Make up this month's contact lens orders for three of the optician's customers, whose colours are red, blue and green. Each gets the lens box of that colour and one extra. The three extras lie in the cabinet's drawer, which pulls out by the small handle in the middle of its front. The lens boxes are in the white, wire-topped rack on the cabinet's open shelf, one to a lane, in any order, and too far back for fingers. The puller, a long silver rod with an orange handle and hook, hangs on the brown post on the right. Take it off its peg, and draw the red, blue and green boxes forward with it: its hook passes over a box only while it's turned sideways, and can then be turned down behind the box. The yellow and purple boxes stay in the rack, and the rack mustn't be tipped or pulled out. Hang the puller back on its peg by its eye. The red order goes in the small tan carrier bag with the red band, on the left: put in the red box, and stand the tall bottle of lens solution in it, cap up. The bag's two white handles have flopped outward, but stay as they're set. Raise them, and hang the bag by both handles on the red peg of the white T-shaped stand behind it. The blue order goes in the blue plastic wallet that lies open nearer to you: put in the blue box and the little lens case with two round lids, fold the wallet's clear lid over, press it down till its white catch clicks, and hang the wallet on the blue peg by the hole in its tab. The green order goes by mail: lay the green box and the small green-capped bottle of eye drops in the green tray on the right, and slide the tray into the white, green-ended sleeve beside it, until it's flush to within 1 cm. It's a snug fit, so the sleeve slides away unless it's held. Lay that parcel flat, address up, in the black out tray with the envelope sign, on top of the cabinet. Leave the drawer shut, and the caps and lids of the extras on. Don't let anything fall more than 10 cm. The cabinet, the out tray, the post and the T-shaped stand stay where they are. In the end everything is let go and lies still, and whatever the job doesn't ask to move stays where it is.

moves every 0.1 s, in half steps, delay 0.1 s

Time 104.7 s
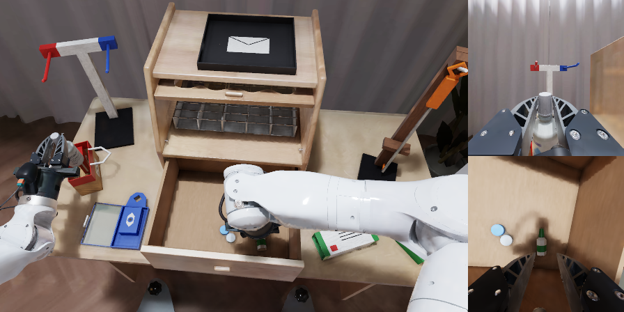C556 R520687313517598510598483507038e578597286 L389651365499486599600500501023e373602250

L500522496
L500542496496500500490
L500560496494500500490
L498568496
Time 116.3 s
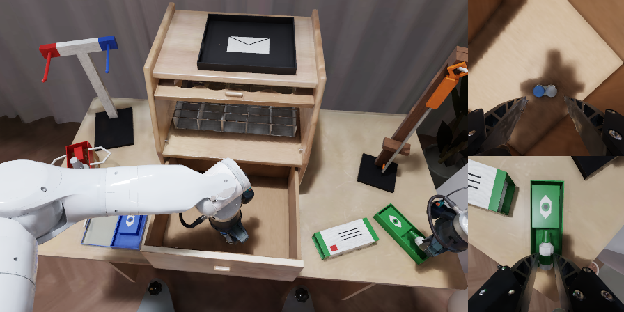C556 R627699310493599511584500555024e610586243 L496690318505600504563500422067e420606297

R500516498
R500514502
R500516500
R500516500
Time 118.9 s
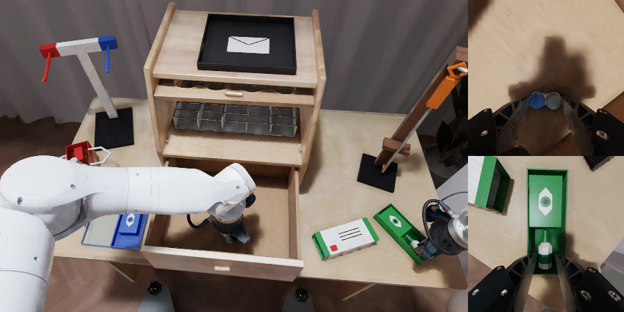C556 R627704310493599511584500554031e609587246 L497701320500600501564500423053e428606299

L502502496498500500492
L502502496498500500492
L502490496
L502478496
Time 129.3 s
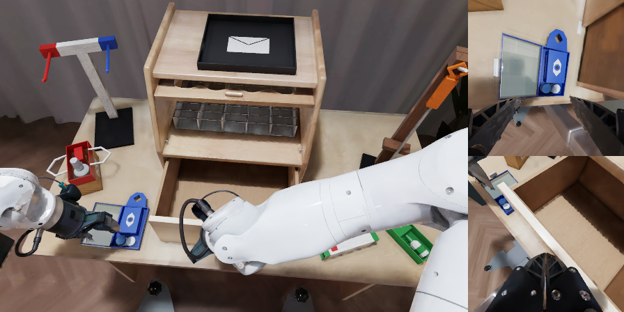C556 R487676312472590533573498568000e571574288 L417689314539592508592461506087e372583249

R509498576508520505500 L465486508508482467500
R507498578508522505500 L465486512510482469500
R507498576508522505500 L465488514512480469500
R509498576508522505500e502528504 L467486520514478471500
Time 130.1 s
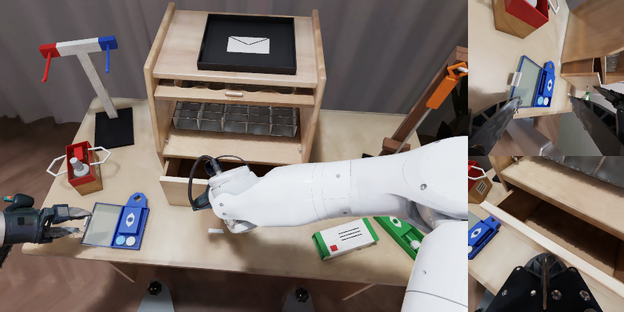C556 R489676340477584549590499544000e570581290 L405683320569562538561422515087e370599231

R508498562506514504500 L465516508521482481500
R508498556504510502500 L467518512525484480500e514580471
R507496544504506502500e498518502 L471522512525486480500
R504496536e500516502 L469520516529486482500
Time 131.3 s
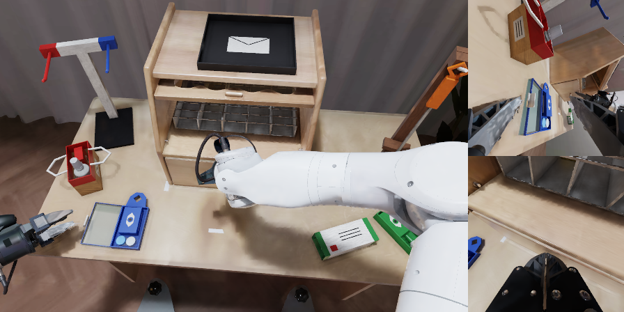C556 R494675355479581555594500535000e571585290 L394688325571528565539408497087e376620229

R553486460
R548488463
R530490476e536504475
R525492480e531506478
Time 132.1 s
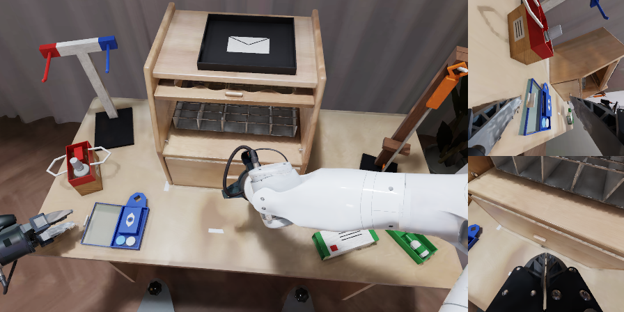C556 R508672344479581555594500534000e586583280 L394688325571528565539408497087e376620229

R509496491
R507496491
R509496491
R513496491
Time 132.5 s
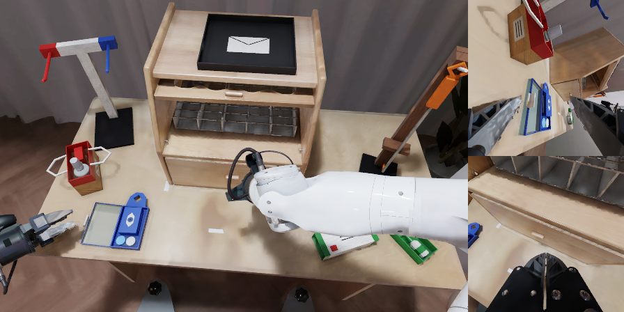C556 R511671343479581555594500534000e588582278 L394688325571528565539408497087e376620229

R511496491
R506498494
hold
hold
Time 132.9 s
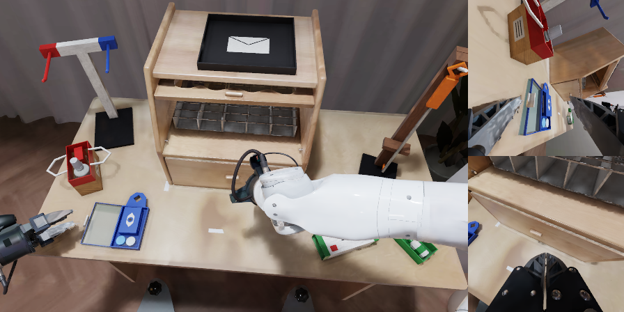C556 R512671341480581555594500534000e590582277 L394688325571528565539408497087e376620229

hold
L506504502
L512508503
L524518504
L533522508
L534514504
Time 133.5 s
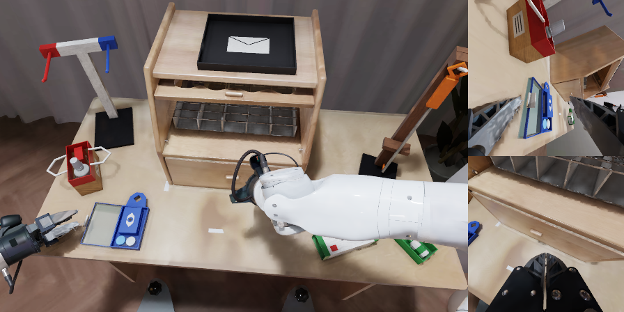C556 R512671341479581555594500535000e590582277 L397690326571528565539408497087e377621229

L530504502
L522482498
L514464499
L514458501499504508500
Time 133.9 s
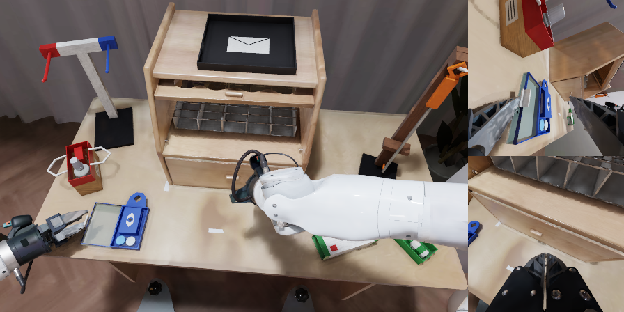C556 R512671341479581555594500535000e590582277 L402689326571528565539408498087e376620227

L520460501497506514500
L528460500497512520500e481442491
L534466498496514526500e484440495
L538466499496514526500
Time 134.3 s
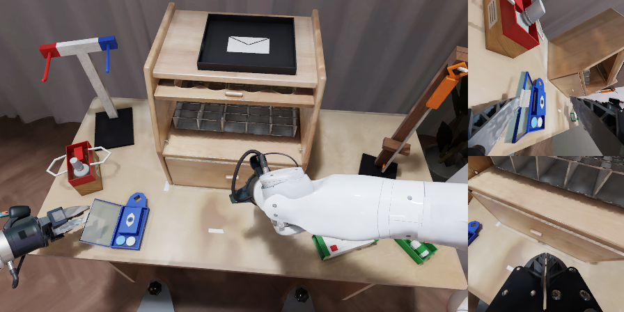C556 R512671341479581555594500535000e590582277 L406682326570539560550414498087e372610225

L544466499496514526500
L546472499494512526500
L548474501496512526500
L554478498494514528500
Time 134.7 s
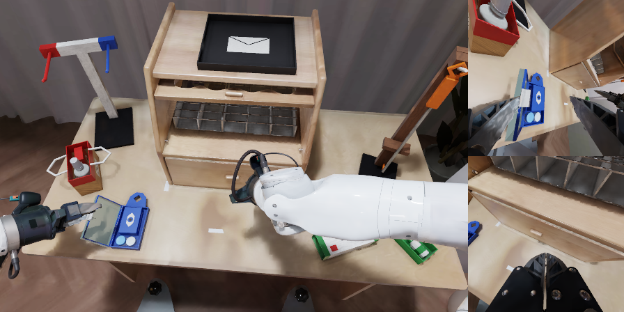C556 R512671341479581555594500535000e590582277 L413678325564556551567426497087e371603224

L558484498492514531500
L562490498490512531500
L564496496490512531500
L564504496490512531500
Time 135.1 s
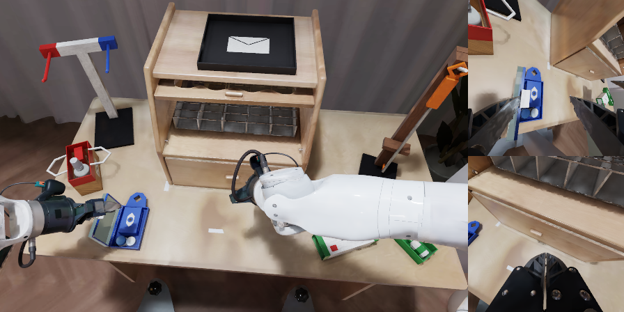C556 R512671341479581555594500535000e590582277 L424676325553574542582444496087e370599228

L562512496488512531500
L558522492486510533500
L554528492486508533500
L549538489486508531500e540456614
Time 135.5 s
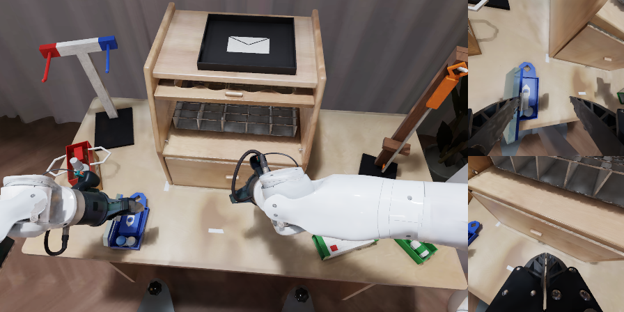C556 R512671341479581555594500535000e590582277 L436679325535588532593464495087e372586248

L544540493486508531500e550476609
L534544494488506527500
L520540501491504521500
L510532499493500513500
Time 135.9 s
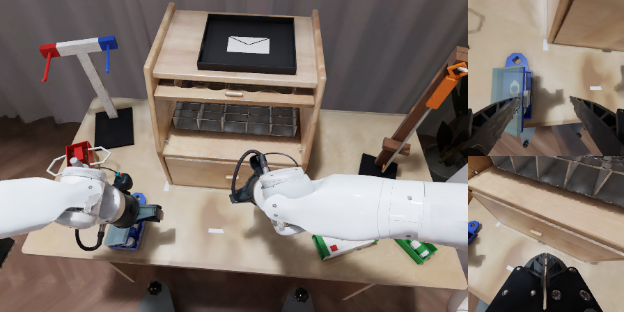C556 R512671341479581555594500535000e590582277 L443687323517596522598484493087e382579269

L506526502495500508500
L504524500495500508500
L504522500497500508500
L504518500
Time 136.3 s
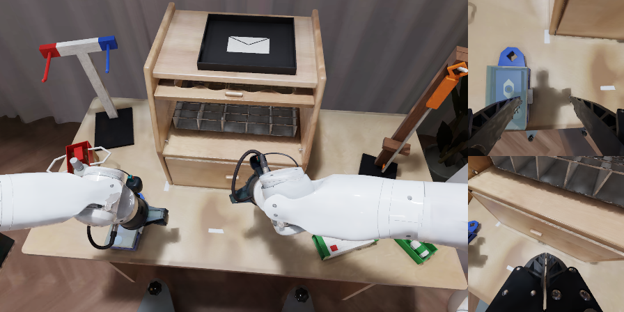C556 R512671341479581555594500535000e590582277 L444693323511598518599491493087e387580277

L502510498498500502500
L502510500
L502512500
L502514500498500502500
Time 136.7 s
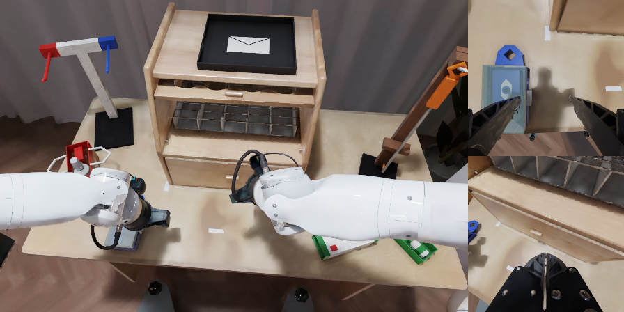C556 R512671341479581555594500535000e590582277 L445695323509598517599492493087e389580280

L502512500
L502510500
L502506500
L502504498
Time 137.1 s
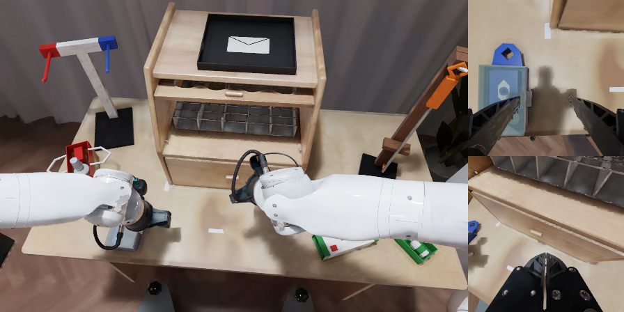C556 R512671341479581555594500535000e590582277 L445697324508598517600493493087e390581281

L502504496
L502504496
L502504496
L502504496
L502504496
L502504496
L502504496
L502504496
L502504496
L502504496
L502504496
L500490498
L496476502
L479476513496500502500
L463486523492500505500
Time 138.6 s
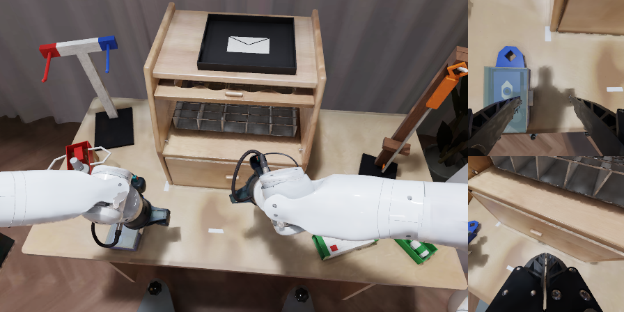C556 R512671341479581555594500535000e590582277 L444695324508598516600493493087e390580280

L456492529490498507500
L458496527490498507500
L471498522494500504500
L475498516496498502500e498508500
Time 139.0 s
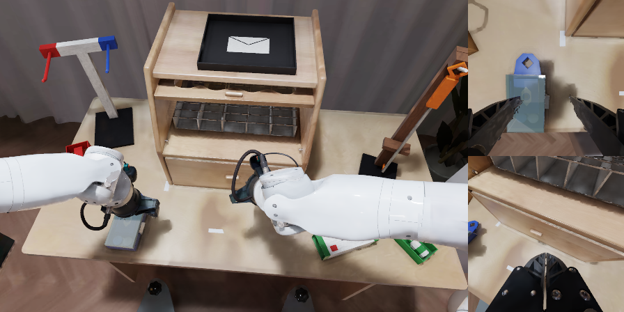C556 R512671341479581555594500535000e590582277 L436693329504600509600497493087e391579280

L479498513496500502500e498508500
L481500513496500502500
L487500511
L490500507496500502500
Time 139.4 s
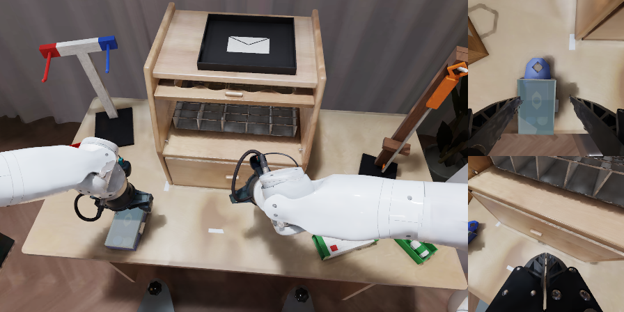C556 R512671341479581555594500535000e590582277 L431693332502600506600499493087e391579281

L494500504
L492500507
L490502505496498500500
L490502505
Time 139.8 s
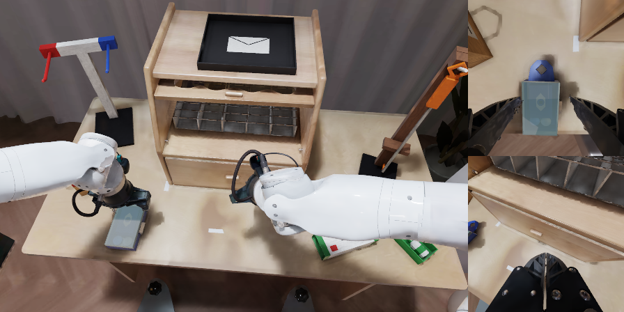C556 R512671341479581555594500535000e590582277 L429692333501600504600500493087e391579281

L496500502
hold
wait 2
L500510498500504500500
L496518498
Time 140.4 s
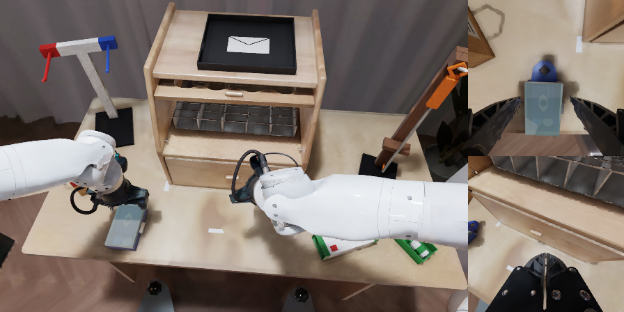C556 R512671341479581555594500535000e590582277 L428693334501600504600500493087e392580282

L496530498500504500500
L496538500500504502500
L498542498
L498542500
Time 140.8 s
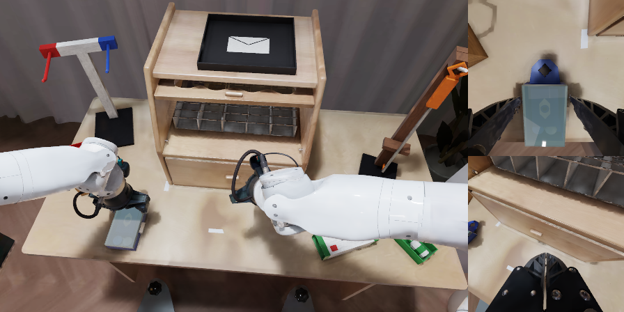C556 R512671341479581555594500535000e590582277 L427699334500600504600500490087e393582283

L500530500
L500520500
L500510500500500500479
L502504500500500500479
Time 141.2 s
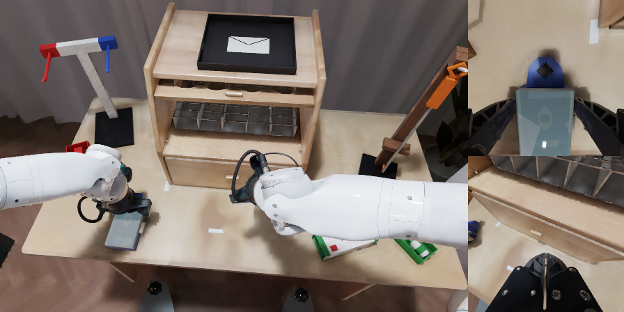C556 R512671341479581555594500535000e590582277 L427704333500600504600500490082e394585285

L502500500500500500488
L502500500500500500489
L502500500500500500489
L502492500
L502482500
L500462502
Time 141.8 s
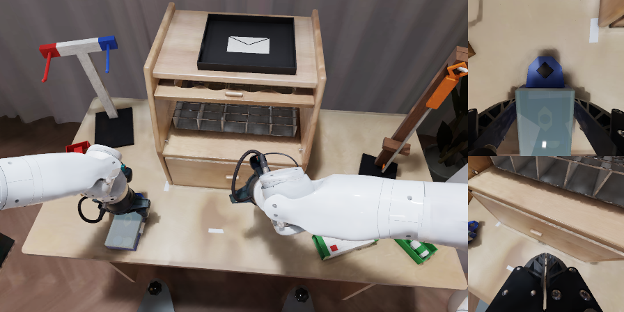C556 R512671341479581555594500535000e590582277 L427704333500600503599500490078e394585285

L498450502
L500460502e483488481
L500472500e485494485
L504486500
